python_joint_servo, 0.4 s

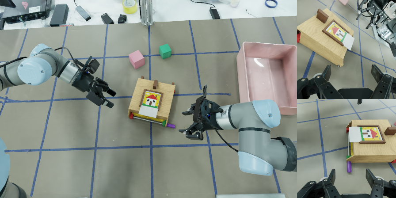R joints 80 -91 145 -149 -50 276, 388 -131 96, 17 63 -76, 96 -26 0, 71. L joints -80 -113 -103 -93 48 96, 481 140 125, -35 -74 -57, -81 -6 58, 88. Camera 177 -20 801, 41 3 -91, -2 -100 -4
right.servo_j([1.388, -1.592, 2.527, -2.601, -0.869, 4.825])
right.gripper.move(0.071)
left.servo_j([-1.401, -1.978, -1.800, -1.620, 0.839, 1.677])
left.gripper.move(0.088)

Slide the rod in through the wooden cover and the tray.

right.servo_j([1.383, -1.612, 2.522, -2.571, -0.868, 4.818])
right.gripper.move(0.087)
left.gripper.move(0.087)
